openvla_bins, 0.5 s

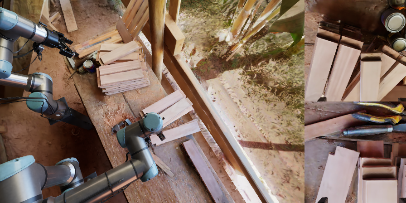R 24 161 885, 7 26 96, -56 -79 26, 88. L -422 -285 829, 40 5 91, -50 -82 27, 88. Camera 1100, 0 -31 -95

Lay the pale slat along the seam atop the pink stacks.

132 121 141 126 124 129 255 128 128 128 128 128 128 255
